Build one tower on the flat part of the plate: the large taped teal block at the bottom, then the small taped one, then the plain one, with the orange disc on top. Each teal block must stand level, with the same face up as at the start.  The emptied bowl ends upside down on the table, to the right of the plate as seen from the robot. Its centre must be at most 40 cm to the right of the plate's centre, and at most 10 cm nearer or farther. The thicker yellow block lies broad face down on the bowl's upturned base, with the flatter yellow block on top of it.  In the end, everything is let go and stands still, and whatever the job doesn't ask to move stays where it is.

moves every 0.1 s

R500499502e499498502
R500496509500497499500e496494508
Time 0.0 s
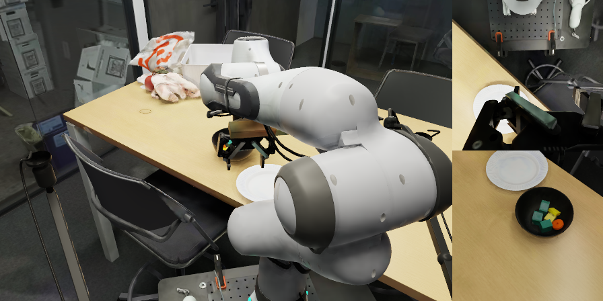C535 R515660447498600492401497485088e544579336

R499491520501494498500e492486518
R498485535501490497500e487478532
R497481551502486496500e481470547
R496480566501483495500e476464563
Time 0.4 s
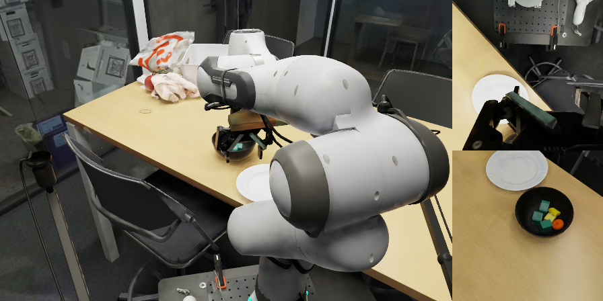C535 R514656454500600494403498476088e542575342

R495482579500480494500e472462578
R492486590499477494500e470463591
R489493600499474495500e471468603
R486501607498472496500e474475612
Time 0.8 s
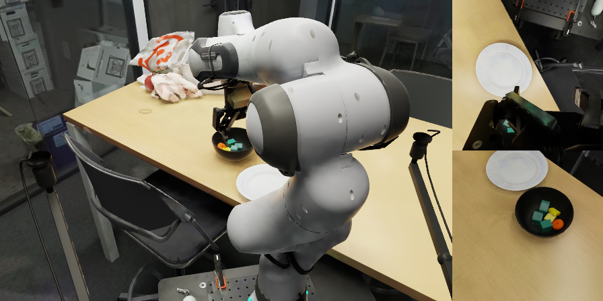C535 R511652477505600497411503455088e535566362

R485509612498471497500e478485617
R484517614497471498500e483496620
R484525613498471500500e487507619
R485532611498472501500e492517615
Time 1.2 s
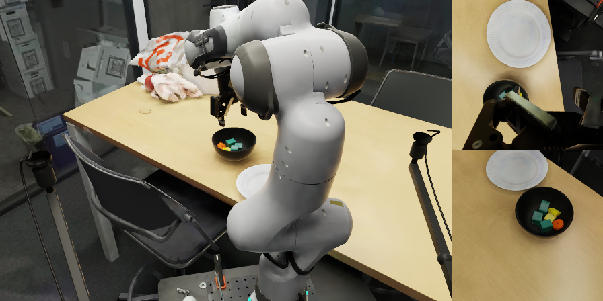C535 R507657506507600498427504432088e531564392

R487537605499473503500e496526608
R490540598499475503500e500533599
R493540589500478504500e504536588
R494537578500481505500e506537575
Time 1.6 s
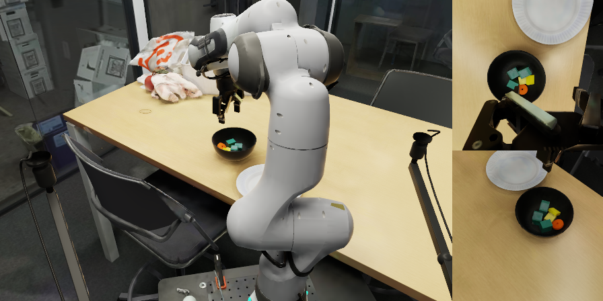C535 R504670531505600498445501417088e531571418

R495532566501484505500e506535561
R496524552502487504500e506530547
R497514538502491503500e505522531
R498505525502494502500e503513518
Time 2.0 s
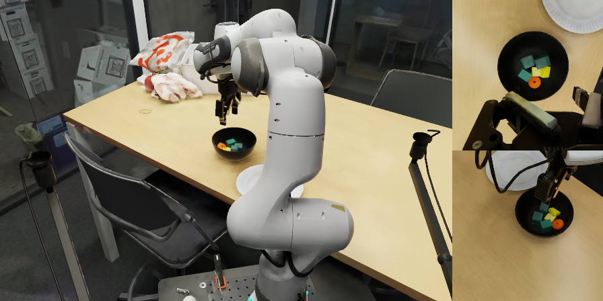C535 R504679544502600498455499411088e532579432

R499498516502497501500
R499495510502498500500
R500494507
R500495505
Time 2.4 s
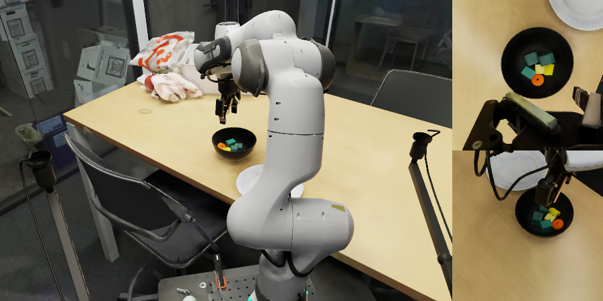C535 R503679546501600498456499410088e532580434

R500496505
R500497504
R501498503
hold
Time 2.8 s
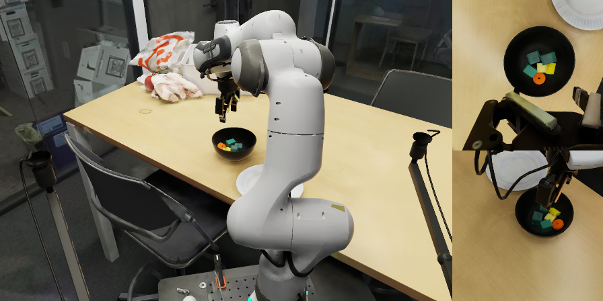C535 R503678547501600500457500410088e532580434

hold
hold
hold
hold
